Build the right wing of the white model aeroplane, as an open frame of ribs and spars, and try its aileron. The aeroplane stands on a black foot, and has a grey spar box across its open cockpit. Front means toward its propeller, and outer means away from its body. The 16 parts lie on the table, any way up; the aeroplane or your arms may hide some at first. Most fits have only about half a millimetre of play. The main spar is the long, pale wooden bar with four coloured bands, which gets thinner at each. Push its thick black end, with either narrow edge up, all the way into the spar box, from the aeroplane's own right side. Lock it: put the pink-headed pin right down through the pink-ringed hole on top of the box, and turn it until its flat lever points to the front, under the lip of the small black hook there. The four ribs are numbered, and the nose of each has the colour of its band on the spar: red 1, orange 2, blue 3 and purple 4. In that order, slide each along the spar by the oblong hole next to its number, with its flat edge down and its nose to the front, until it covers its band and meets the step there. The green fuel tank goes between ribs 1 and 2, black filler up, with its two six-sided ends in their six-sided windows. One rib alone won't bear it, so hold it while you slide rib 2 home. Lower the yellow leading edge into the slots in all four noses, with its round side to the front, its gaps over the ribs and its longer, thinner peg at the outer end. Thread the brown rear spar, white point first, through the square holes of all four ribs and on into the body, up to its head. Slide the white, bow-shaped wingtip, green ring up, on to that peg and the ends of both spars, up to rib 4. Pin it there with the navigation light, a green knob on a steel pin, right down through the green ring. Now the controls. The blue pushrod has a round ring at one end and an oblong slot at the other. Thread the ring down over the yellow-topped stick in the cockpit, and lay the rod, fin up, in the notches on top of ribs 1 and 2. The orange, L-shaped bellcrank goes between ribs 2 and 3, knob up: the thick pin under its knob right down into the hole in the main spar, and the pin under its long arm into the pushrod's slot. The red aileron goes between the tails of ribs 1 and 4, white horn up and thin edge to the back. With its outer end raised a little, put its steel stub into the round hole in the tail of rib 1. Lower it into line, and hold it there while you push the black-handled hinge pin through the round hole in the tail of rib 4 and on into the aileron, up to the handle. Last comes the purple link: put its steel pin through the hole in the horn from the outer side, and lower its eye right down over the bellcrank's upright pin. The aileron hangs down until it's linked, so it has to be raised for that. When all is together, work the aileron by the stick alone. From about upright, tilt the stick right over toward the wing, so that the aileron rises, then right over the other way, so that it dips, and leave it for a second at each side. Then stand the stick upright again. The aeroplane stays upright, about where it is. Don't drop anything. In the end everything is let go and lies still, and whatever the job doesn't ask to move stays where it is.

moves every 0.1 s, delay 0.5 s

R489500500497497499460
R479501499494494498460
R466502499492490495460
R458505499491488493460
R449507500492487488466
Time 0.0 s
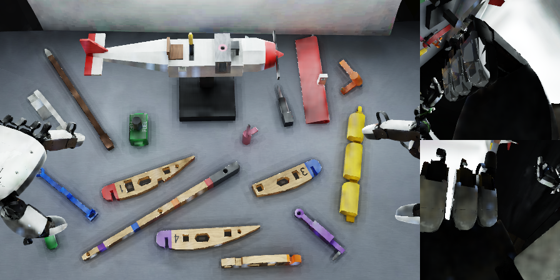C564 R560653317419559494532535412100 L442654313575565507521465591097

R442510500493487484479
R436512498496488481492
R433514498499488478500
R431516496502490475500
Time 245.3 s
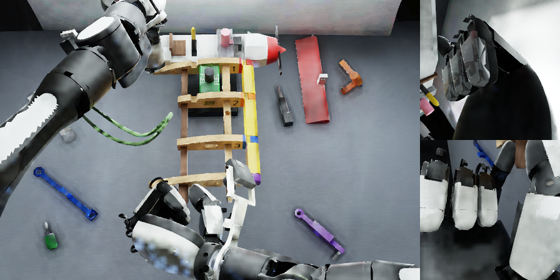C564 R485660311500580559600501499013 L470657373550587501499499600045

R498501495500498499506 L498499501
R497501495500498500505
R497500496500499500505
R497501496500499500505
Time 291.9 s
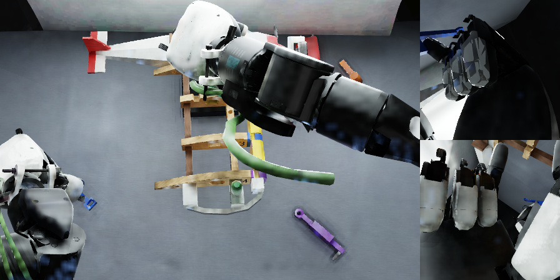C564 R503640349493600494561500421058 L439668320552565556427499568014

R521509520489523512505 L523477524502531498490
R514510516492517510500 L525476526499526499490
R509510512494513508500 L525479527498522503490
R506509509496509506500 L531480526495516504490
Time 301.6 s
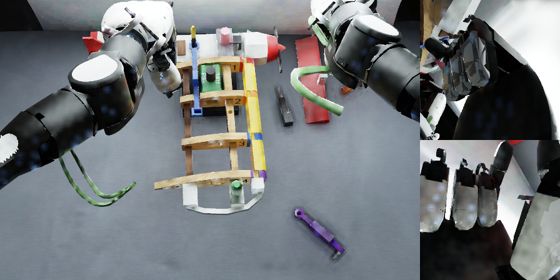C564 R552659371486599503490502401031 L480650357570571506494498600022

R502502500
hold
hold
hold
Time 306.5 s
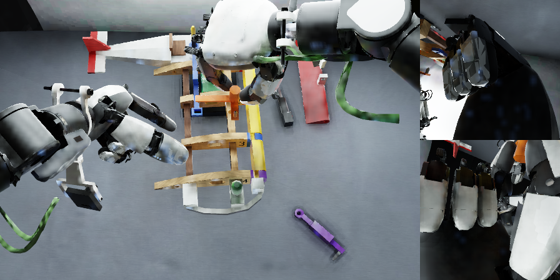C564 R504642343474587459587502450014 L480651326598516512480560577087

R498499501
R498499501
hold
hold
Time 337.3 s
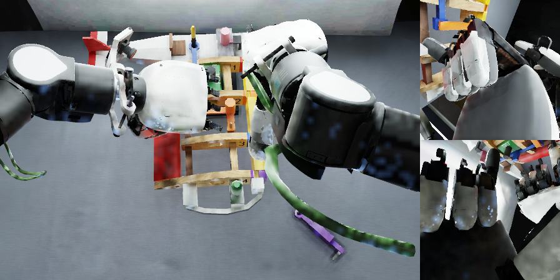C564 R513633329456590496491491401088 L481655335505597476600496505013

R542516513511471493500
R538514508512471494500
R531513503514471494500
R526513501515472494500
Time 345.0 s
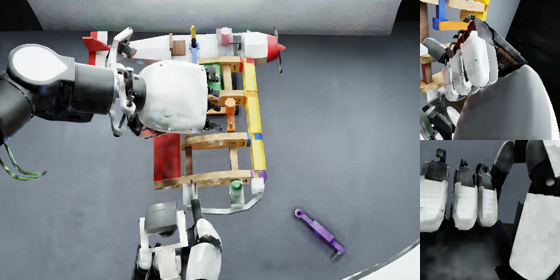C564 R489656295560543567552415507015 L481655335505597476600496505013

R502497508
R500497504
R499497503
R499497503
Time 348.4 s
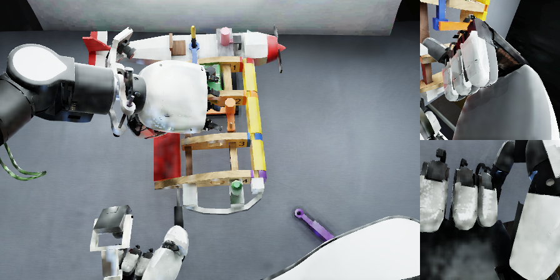C564 R483662295577530557534406503014 L481655335505597476600496505013

R500499502
hold
hold
hold
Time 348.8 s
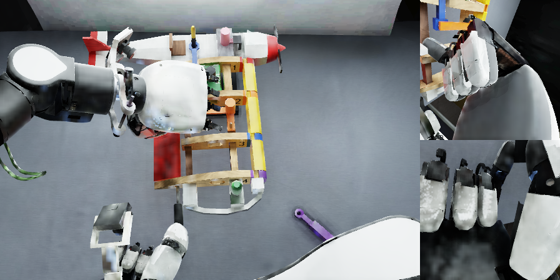C564 R483662296577530557534406503014 L481655335505597476600496505013

R499499502499500501490
R499500503498500501490
R500499504
R500500503
R500500502
R500500502
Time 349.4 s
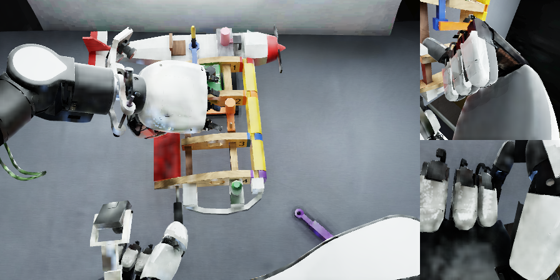C564 R483662296576530557534406504014 L481655335505597476600496505013

R500500502
R500500503
R500500502
R500500502
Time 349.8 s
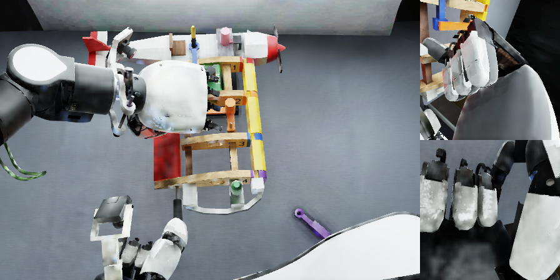C564 R482661298576531556535406505014 L481655335505597476600496505013

R500500502
R500500503
hold
hold
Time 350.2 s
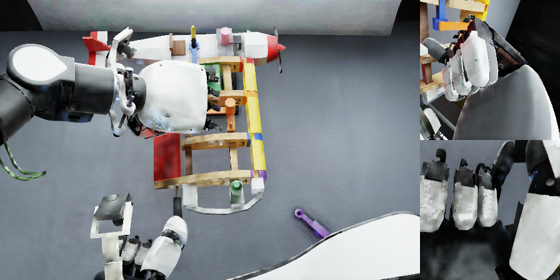C564 R482661298576531556535406505014 L481655335505597476600496505013

hold
hold
R500500503
R500500506
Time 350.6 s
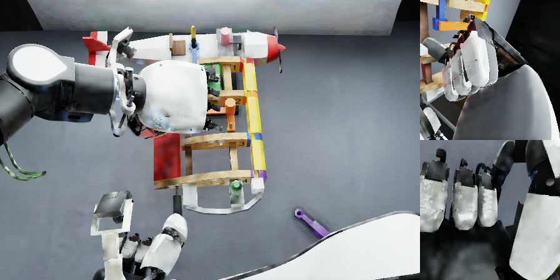C564 R482661299576531557535406505014 L481655335505597476600496505013

R500500507
R500500508
R500500506
R500500504
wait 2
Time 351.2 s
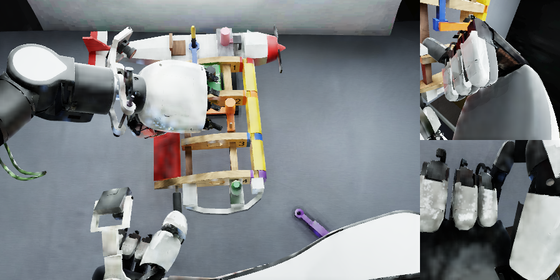C564 R482661301576531557535406505014 L481655336505597477600496506013

hold
hold
R500500501
R500500502
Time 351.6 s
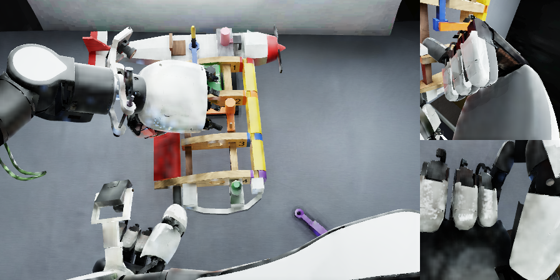C564 R482661303576531557535406505014 L481655336505597476600496506013

R500500502
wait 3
R500500501499500500518 L499500500500500500518
R500500501499500500518 L499500500501500500518
R500500501500500500512 L500500500500500500513
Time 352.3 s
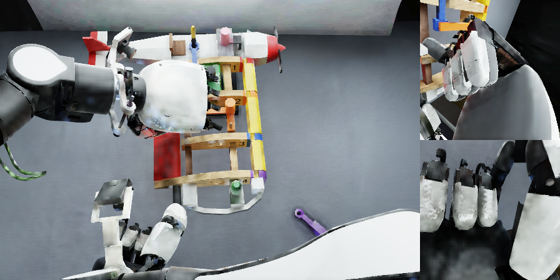C564 R482661303576532556535406505014 L481655336505597476600496506013

R501500500500500500508 L499499500500500500507
R500500499500500500506 L499500501500500500505
R500500499500500500505 L500500500500500500505
R499500499500500500505
R499500499500500500505
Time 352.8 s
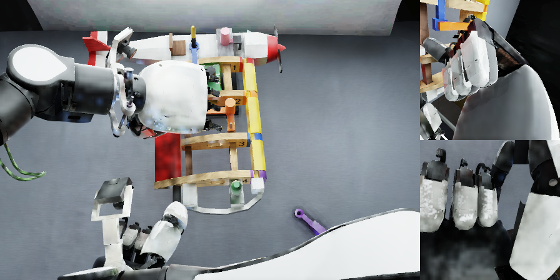C564 R482661303576532556535406506018 L481655335505597477600496505017

R499500499500500501505
hold
R489497500 L500492505
R478494499 L501485509
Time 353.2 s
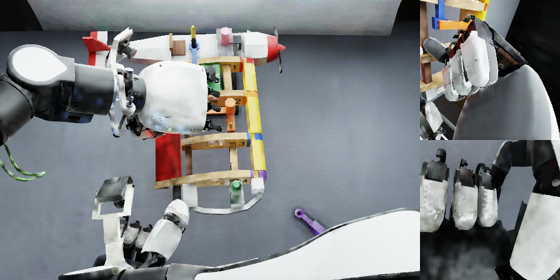C564 R482661304576532556535406506021 L481655335505597476600496505019

R473491498500497503500 L503481511
R473490497500494506500 L504482510
R491488498501491514500 L504486506
R508485499502489521500 L504488505
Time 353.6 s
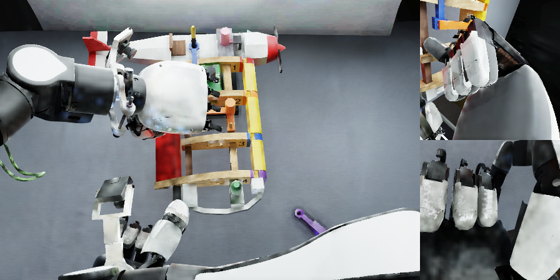C564 R482661304577532556535407506022 L481655335505597476600497505020

R527482502502490527500 L502493503
R540479506502493530500 L502497502
R549479507501497533500
R555482506500500534500
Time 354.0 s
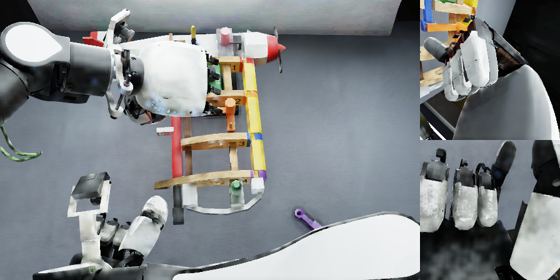C564 R475659304574534558538408506022 L481649338505597476600496506020

R561487506498501531500
R565491505497501528500
R568497506496499522500
R568502506496496516500
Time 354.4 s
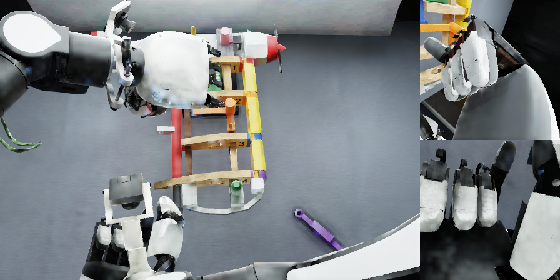C564 R478651302544558569571431513022 L482646339505597476600496505020

R567508507494495510500
R563510508494493506500
R557514508494487502500
R552519506491484501500
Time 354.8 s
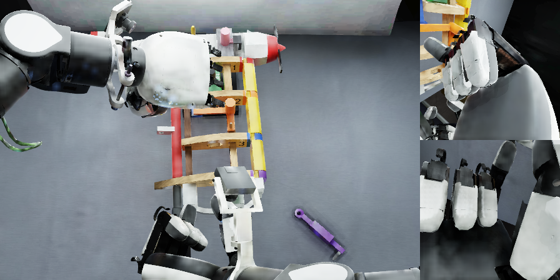C564 R495647301514574566592466518022 L482646339505597476600496505020

R547525505488482499500
R542530503485481498500
R534529503486482498500
R525529501486484498500
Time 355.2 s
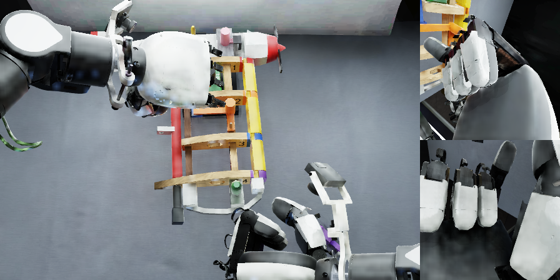C564 R515651301494581558593484532022 L482646339505597476600496505020

R516524500488488499500
R510521499490490499500
R506516498492493499500
R504513498494494499500
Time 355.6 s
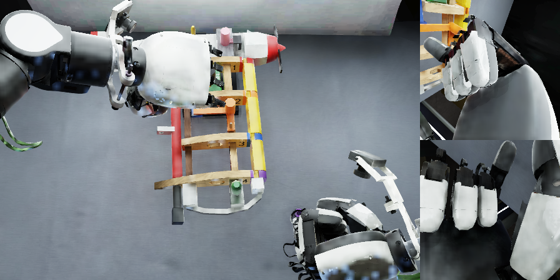C564 R531659302484589543584490553022 L482646339505597476600496505020

R501507498496497499500
R500503499
R499501499
hold
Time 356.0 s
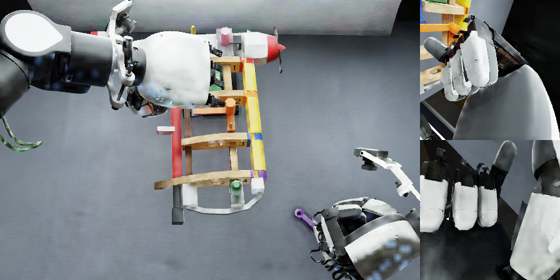C564 R540669302481595524573498568022 L482646339505597476600496505020

hold
R498508500
R497516501500499501500
R497521500
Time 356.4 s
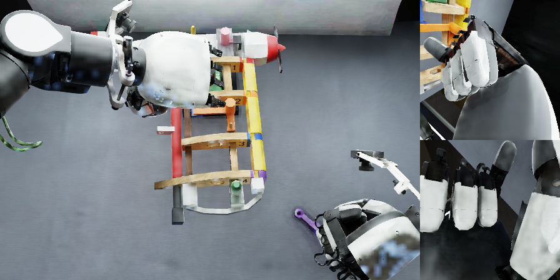C564 R541672302482597518571500571022 L482646339505597476600496505020

R497522499
R496518499
R497514499
R497510500
R498508500
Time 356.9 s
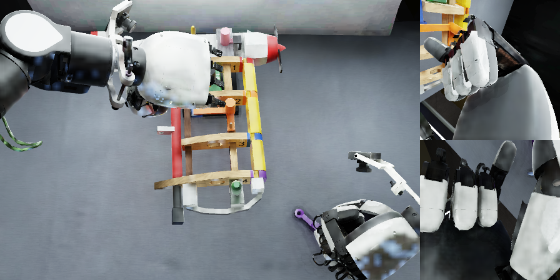C564 R541675302481596519570500571022 L482646339505597476600496505020

R499505499
R499502499
R500501499
R499501499
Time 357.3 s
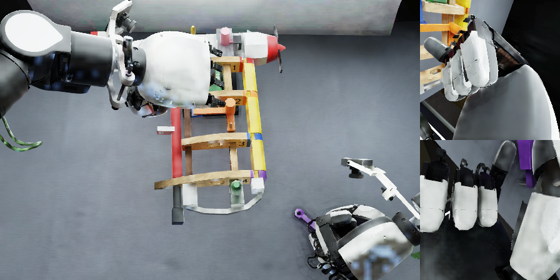C564 R540681302481596519570500571022 L482646339505597476600496505020

hold
R499501499
hold
hold
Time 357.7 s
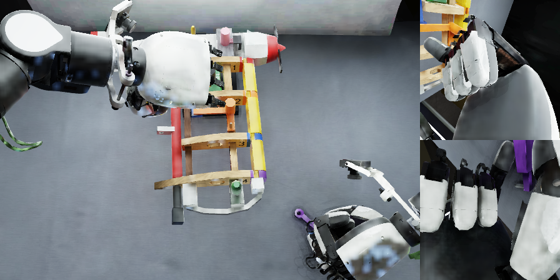C564 R540682303480596518570501571022 L482646339505597476600496505020

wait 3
R500501499500500500476
R499502499500500500476
R499501499500500500487
R500500499500500500493
R501500500500500500493
R501500500500500500493
hold
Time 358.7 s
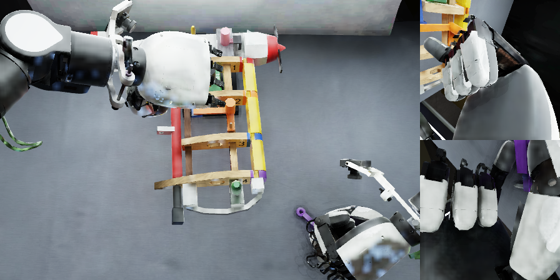C564 R540682303480596518570501571016 L482646339505597476600496505020

hold
R501488500
R501476500
R501470502
R503468506502502500493
R501480503502505499493
R498490499501507499493
R489497494500512498493
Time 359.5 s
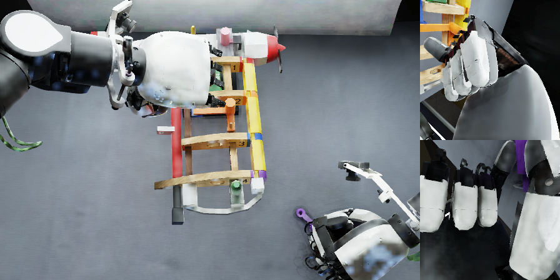C564 R540681301481597517570501572012 L482646339505597476600496505020

R480499490500516498493
R466497487499520497493
R457495486498523496493
R447491486499523497493
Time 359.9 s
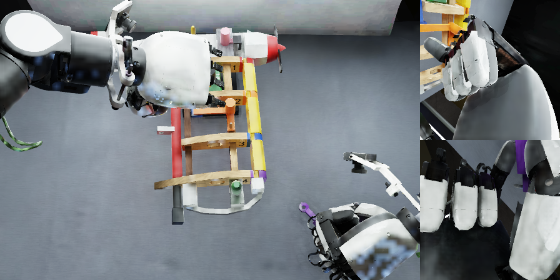C564 R539673301482597518572500569011 L482646339505597476600496505020

R441491485499523497493
R439491487499523498493
R436491487499522499493
R436492488499523500493
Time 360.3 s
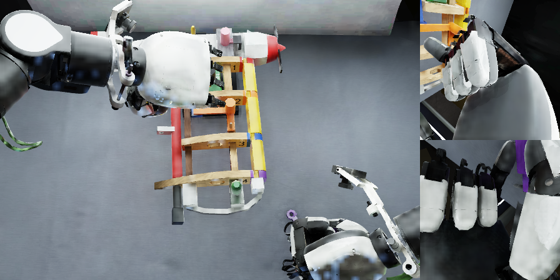C564 R530674297492598519586497550011 L482646339505597476600496505020

R435493488499524501493
R434491495503523502493
R436493495501525503493
R443497496500524503493
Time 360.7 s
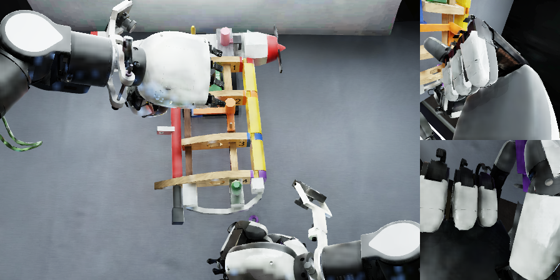C564 R511672294505598518598492518011 L482646339505597476600496505020

R449498498501523502493
R455499501501523501493
R458499504502523501493
R463499506503522501493
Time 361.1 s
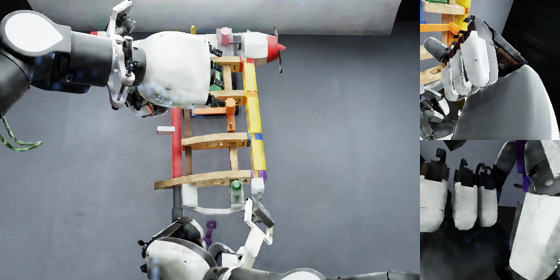C564 R490670292511599513598492481011 L482646339505597476600496505020

R467500507504522500493
R472501507504521499493
R476500507504520498493
R480500507504519498493
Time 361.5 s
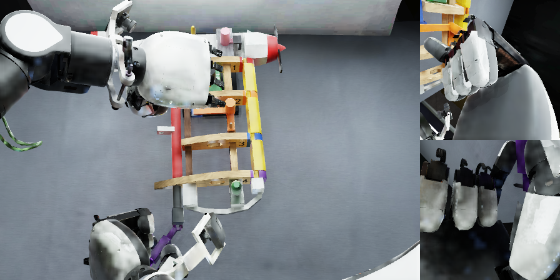C564 R476670294513599510587493452011 L482646339505597476600496505020

R482500506504518497493
R487500504504515497493
R488499501503512498493
R492504500502507499493
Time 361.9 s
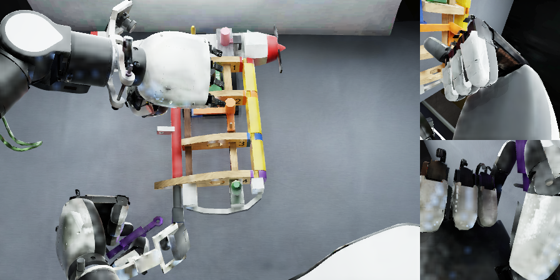C564 R465671298517598510565496424011 L482646339505597476600496505020

R495509499501503500493
R499517501
R502525501
R503523501
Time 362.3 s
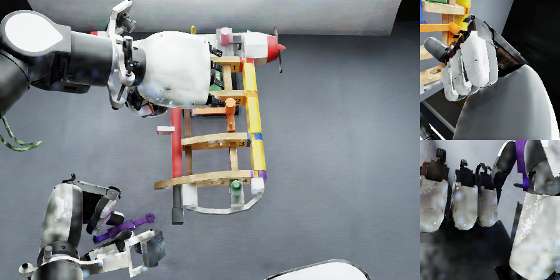C564 R461672302524597511546498411011 L482646339505597476600496505020

R503518501
R501508502
R499501502
hold
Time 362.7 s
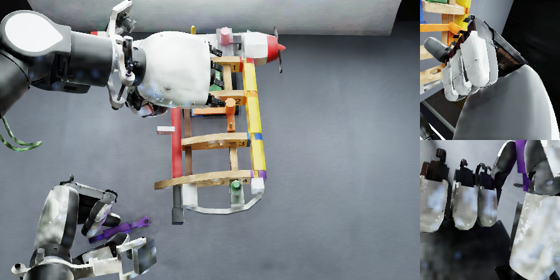C564 R459677302524596511542500409011 L482646339505597476600496505020

hold
hold
hold
hold
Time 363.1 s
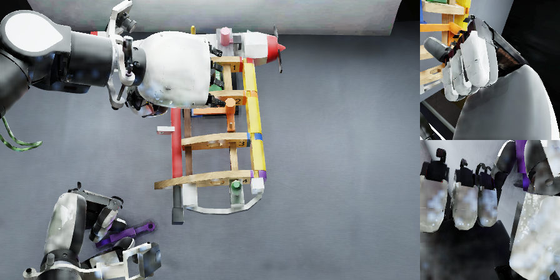C564 R460682302525596511542500409011 L482646339505597476600496505020

R500500501500501500521
R500499501500501500521
R500499501500500500515
R500499500500500500509
R501500500500500500507
R501500500500500500506
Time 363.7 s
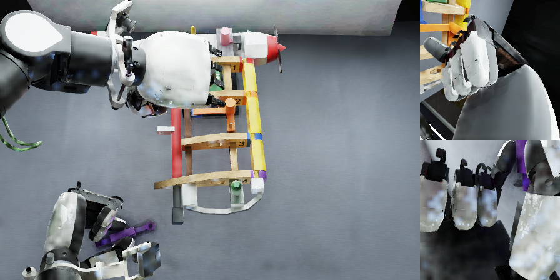C564 R460682302525596511541500409012 L482646339505597476600496505020

R500500500500500500505
R500500501500500500505
R501500501500500500505
R500488500 L500501499501500500505
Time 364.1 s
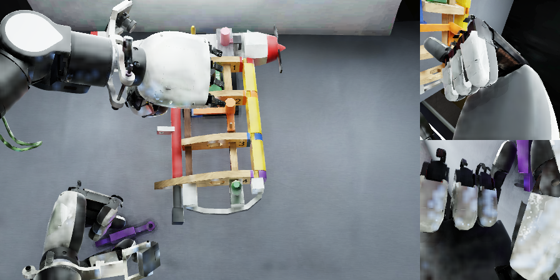C564 R460682302525596511541500409020 L482646339505597476600496505020

R500477501 L500501498500500500505
R502466501502501500500 L499500498500500500505
R504458503503502500500 L500500499500500500505
R520454502505503501500
R534451502508504502500
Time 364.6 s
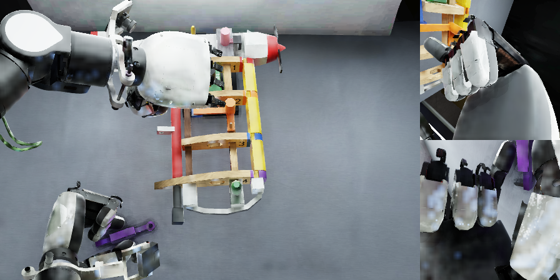C564 R460682302525596511541500409021 L482646339505597476600496505020

R550453507508503501500
R559458512507502501500
R567464518506500500500
R570469521506498499500
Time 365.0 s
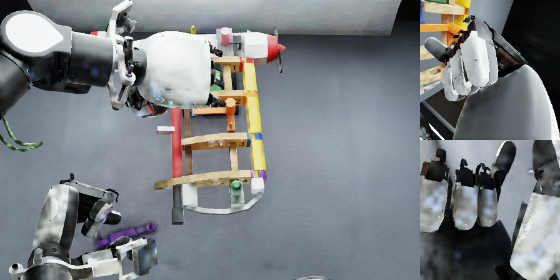C564 R461670300525596512540501409022 L482646340505597477600496505022

R573475523505498498500
R574480524504498497500
R575483526503499496500 L497499495499494499500
R576485527503500495500 L493497491499488498500
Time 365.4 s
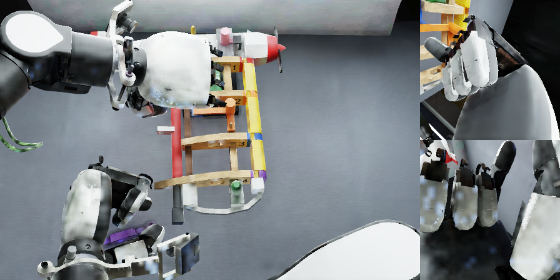C564 R477653301522595520539510409022 L482646339505597477600496505022

R576489528503503494500 L487497485498481498500
R576491529502504493500 L483497480497475497500
R575495531502507491500 L479500476498470496500
R575498532502510491500 L476503473497466496500
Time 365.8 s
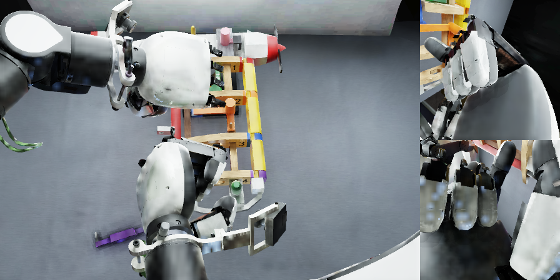C564 R498644307523594526544514411022 L482646339505597477600496505022

R571507533501514490500 L474508471496464496500
R569513535501517490500 L475509472497464497500
R558523536502521489500 L477513470496464496500
R549530536503523488500 L479515470496465496500
